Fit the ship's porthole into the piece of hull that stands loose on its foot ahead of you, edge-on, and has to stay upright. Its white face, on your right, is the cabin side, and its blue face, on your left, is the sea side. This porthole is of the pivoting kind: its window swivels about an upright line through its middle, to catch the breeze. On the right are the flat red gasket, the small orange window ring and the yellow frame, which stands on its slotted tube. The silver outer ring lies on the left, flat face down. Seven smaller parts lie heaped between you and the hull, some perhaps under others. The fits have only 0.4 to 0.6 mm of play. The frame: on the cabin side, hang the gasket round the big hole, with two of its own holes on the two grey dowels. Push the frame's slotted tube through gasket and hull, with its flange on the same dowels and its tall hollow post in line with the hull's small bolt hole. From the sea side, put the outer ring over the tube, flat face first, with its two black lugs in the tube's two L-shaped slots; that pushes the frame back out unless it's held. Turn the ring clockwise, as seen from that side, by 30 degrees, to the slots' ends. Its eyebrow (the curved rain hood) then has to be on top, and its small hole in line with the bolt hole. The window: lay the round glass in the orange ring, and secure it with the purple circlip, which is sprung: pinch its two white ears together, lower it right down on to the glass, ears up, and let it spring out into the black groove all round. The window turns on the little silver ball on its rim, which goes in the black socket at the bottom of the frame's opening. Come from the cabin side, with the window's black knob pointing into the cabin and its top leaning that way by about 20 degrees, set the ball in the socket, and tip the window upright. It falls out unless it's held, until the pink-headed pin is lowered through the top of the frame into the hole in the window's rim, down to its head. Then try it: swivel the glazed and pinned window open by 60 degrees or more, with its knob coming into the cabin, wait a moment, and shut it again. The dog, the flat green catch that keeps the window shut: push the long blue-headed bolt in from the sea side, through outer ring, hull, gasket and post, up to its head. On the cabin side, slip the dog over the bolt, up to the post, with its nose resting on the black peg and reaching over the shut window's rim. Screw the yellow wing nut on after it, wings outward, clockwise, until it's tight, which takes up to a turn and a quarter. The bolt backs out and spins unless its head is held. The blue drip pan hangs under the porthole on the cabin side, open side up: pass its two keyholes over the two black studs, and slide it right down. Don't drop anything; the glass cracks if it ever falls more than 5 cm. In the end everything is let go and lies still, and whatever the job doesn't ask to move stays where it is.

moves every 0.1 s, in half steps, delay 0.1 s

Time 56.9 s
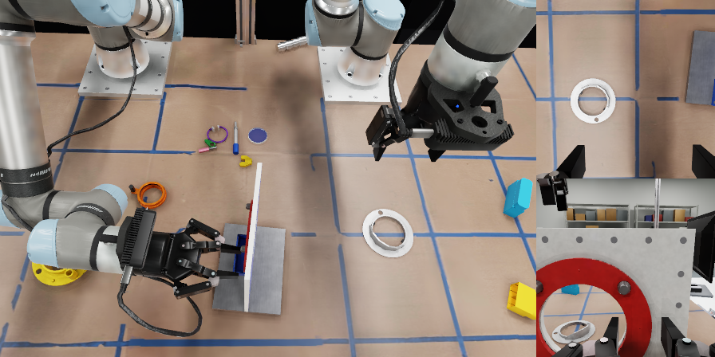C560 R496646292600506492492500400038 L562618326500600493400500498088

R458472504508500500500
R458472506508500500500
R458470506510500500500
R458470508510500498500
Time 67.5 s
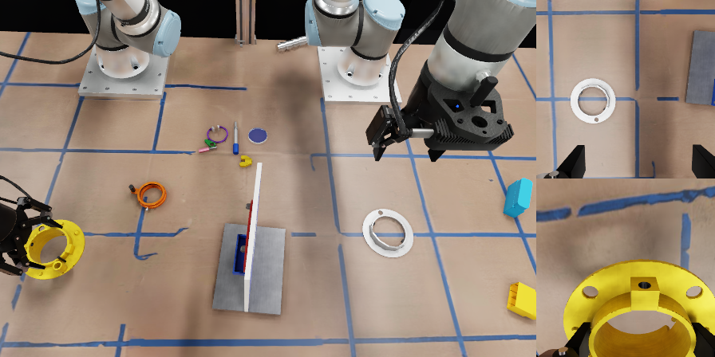C560 R397684307535594497508500600083 L562618326500600493400500498088

R500472498482454502490
R500478496474430504490
R500482496464408504490
R500486496458390506490
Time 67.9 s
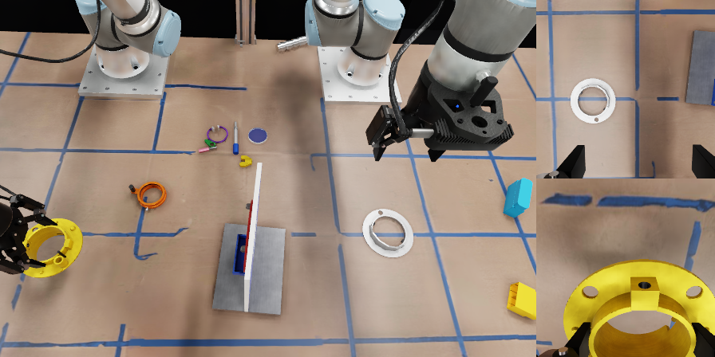C560 R396682307535594497486508599083 L562618326500600493400500498088

R502490498452378506490
R502492498450370506490
R502492498450368506490
R502494498450366506490
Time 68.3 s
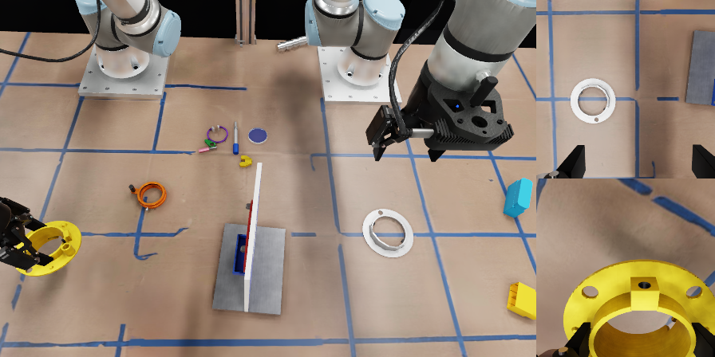C560 R396681307535594497440525576083 L562618326500600493400500498088

R502496498450364506490
R502496498448364506490
R502494498448364504490
R502494498460396504490
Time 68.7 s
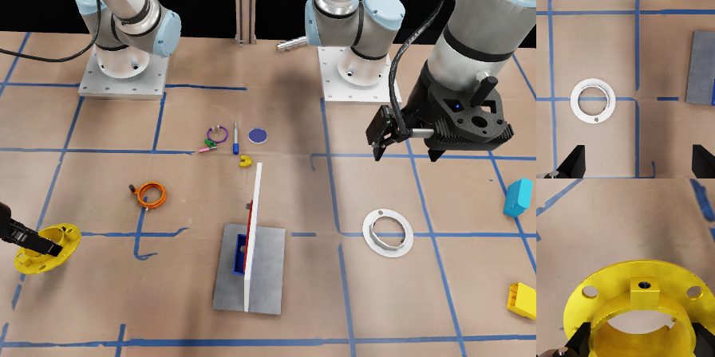C560 R397681307535594497410534525083 L562618326500600493400500498088

R502494498472430502490
R502494498484460502490
R502496498492480502490
R502496498496490500490
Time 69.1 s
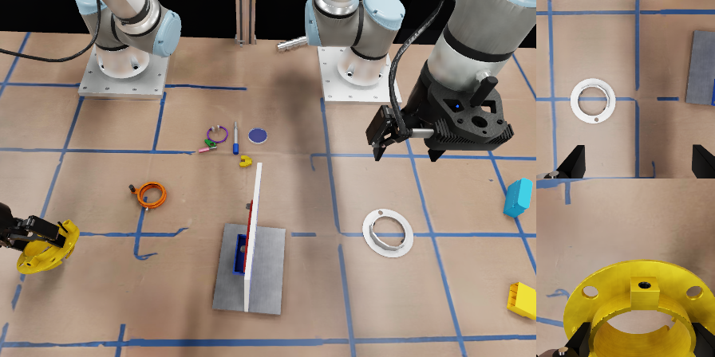C560 R397681307535594497406535495083 L562618326500600493400500498088

R502496498
R502496498
R502496498
R502496498
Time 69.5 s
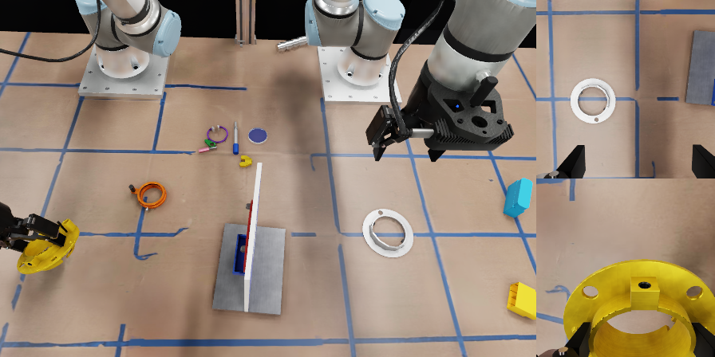C560 R397681307535594497407535492083 L562618326500600493400500498088

hold
hold
hold
hold
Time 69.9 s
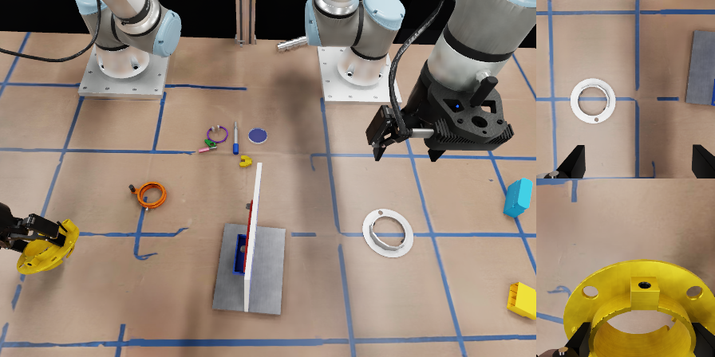C560 R397681307535594497407535492083 L562618326500600493400500498088

hold
R508500498498498498490
R534498490492488494490
R572494476482476486490
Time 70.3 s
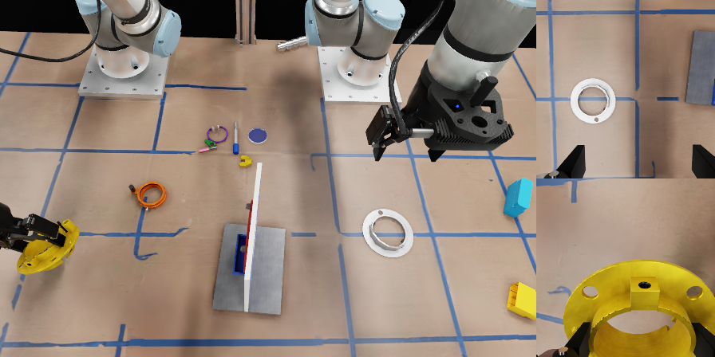C560 R398680307536593496407535492083 L562618326500600493400500498088

R620486464470458478490
R668478454456442468490
R712468450444428460490
R746456454432418452490
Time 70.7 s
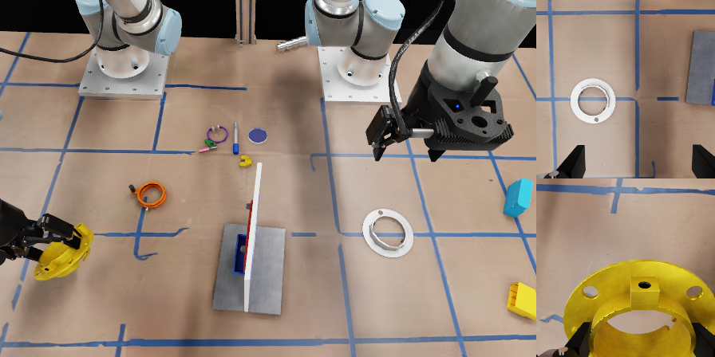C560 R413678302546588491414542470083 L562618326500600493400500498088

R698462466446434462490
R712450476438430458490
R724438488432428456490
R744422498420424450490
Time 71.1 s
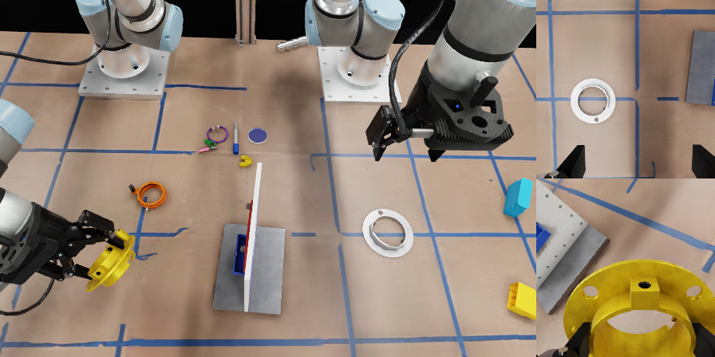C560 R439672297564576487436543436083 L562618326500600493400500498088

R696436504436440460490
R696426516432440458490
R688422526432444458490
R686416536428444456490
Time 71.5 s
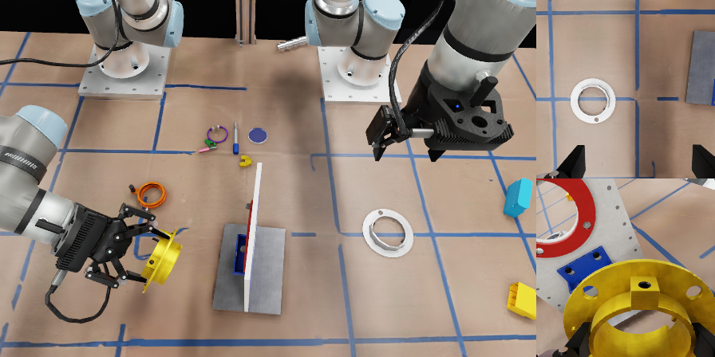C560 R464662298580558487464529411083 L562618326500600493400500498088

R674416540430448456490
R646426542440456460490
R608444534454468470490
R570464524470480480490
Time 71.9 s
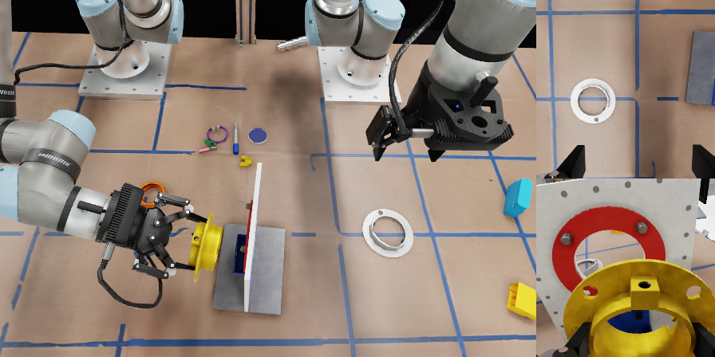C560 R484652302591540491487507401083 L562618326500600493400500498088

R540482516482488488490
R520494510492494494490
R510500506
R504504504
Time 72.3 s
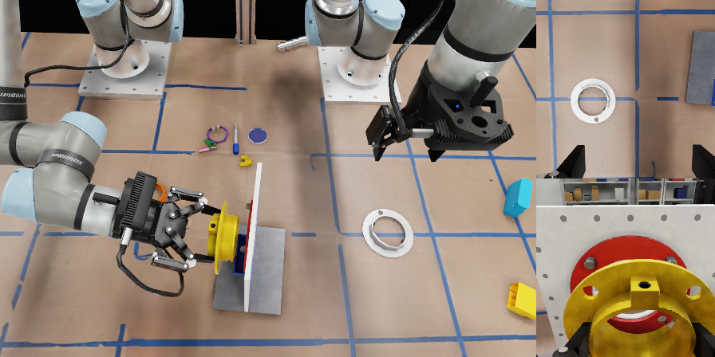C560 R489649304594534493492500400083 L562618326500600493400500498088

R502506502
R502506502
R500504502
hold
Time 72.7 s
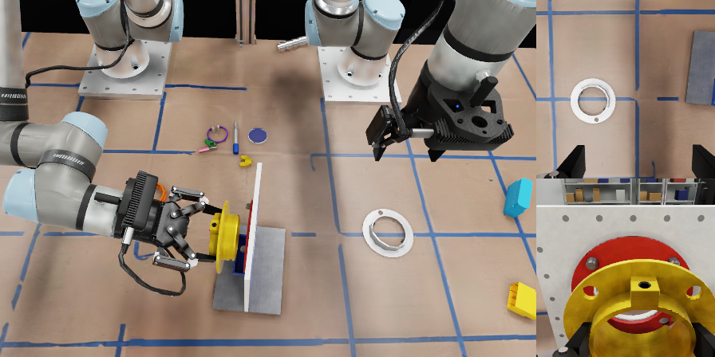C560 R489650304594534493492500400083 L562618326500600493400500498088

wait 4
R504496500
R510496502
R514494504
R518492506
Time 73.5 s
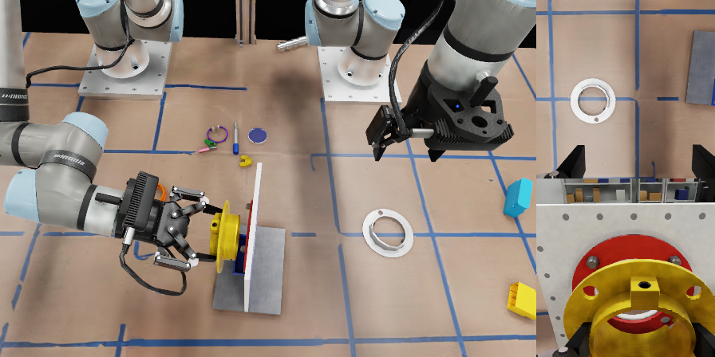C560 R490650304594534493492501400083 L562618326500600493400500498088

R518492508
R518494506
R516494504
R516496502
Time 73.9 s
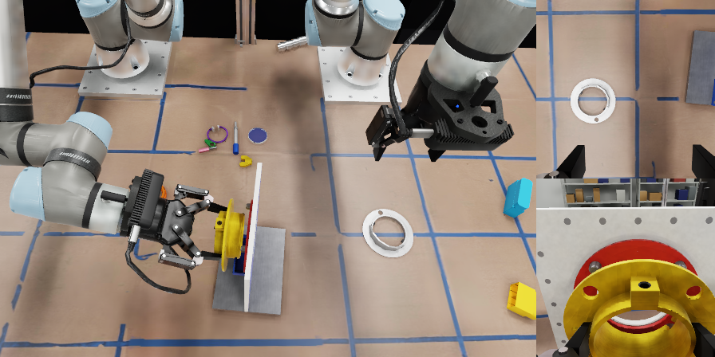C560 R492649305594534493492501400083 L562618326500600493400500498088

R514496500
R512498498
R510500498
R508500498
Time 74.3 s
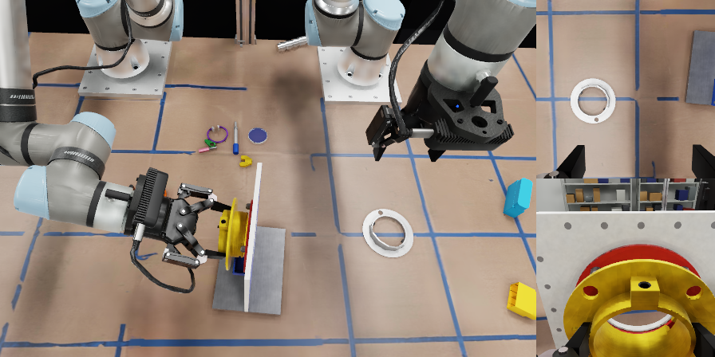C560 R493649305594534493492501400083 L562618326500600493400500498088

R508498498
R506500498
R506500498
R506500498
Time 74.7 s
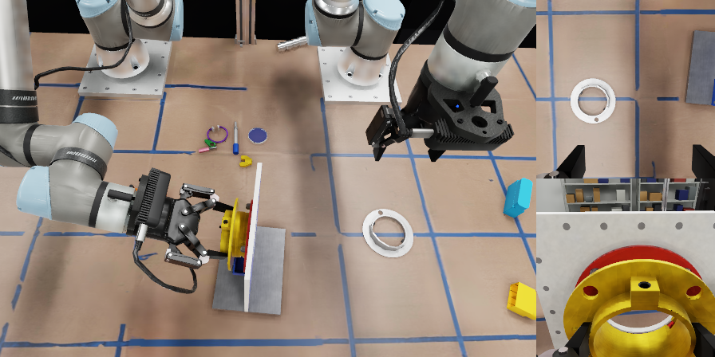C560 R494649305594534493492501400083 L562618326500600493400500498088

R506498498
R508498498
R508498498
R508498498
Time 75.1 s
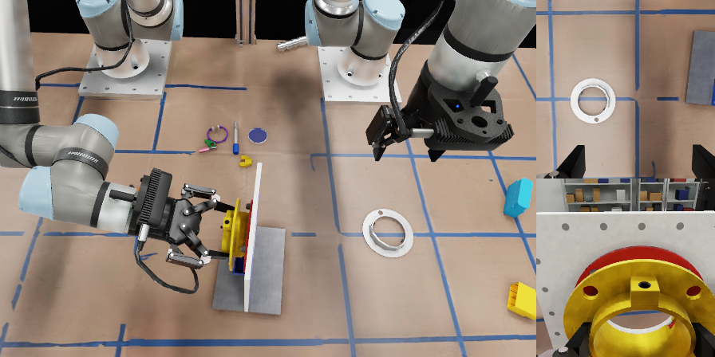C560 R495649305594534493492501400083 L562618326500600493400500498088

R508498498
R508500498
R508500498
R508500498
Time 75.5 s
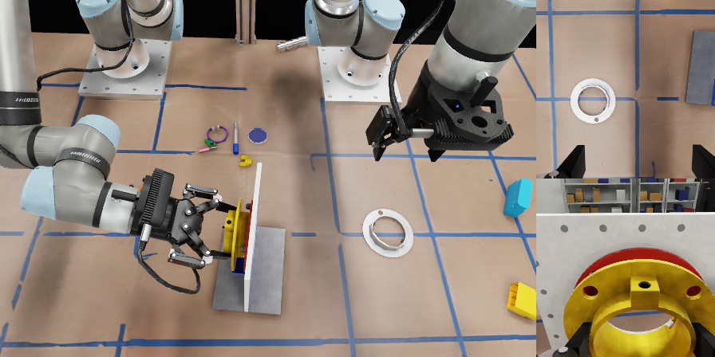C560 R496649305594534493492501400083 L562618326500600493400500498088

R508500498
R508498498
R506498498
R506500498
